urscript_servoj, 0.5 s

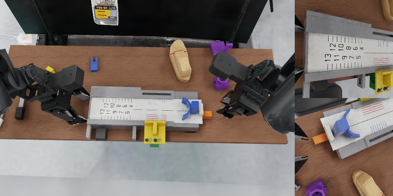R joints -44 -43 58 -92 -9 54 56, 493 -213 159, 10 33 -94, 93 -36 -3, 28. L joints -69 44 -105 -74 40 7 -42, 483 165 121, 2 -57 -82, -100 -4 0, 62. Camera 144 -27 936, 42 2 -91, 5 -100 0
servoj([-0.7767, -0.7475, 1.0167, -1.6063, -0.1593, 0.9440, 0.9721]) # right
rq_move(189) # right
servoj([-1.2035, 0.7660, -1.8286, -1.2963, 0.6926, 0.1218, -0.7390]) # left
rq_move(106) # left

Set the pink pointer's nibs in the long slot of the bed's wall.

servoj([-0.7080, -0.6611, 0.8017, -1.6069, -0.2675, 1.2967, 0.7746]) # right
rq_move(188) # right
rq_move(108) # left
